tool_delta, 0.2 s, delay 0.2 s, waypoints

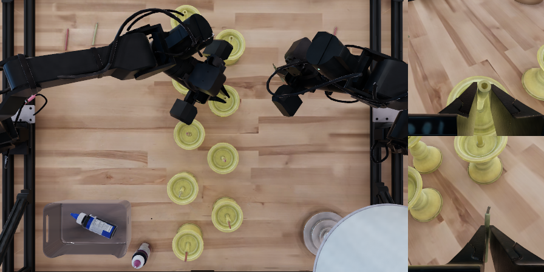R 171 746 146, -55 80 23, 58 17 80, 3. L 40 737 88, 69 61 -40, -48 -3 -87, 9. Camera 852, 0 100 0, 100 0 0

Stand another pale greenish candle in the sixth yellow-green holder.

R510479495507514489497 L500500500500500500494
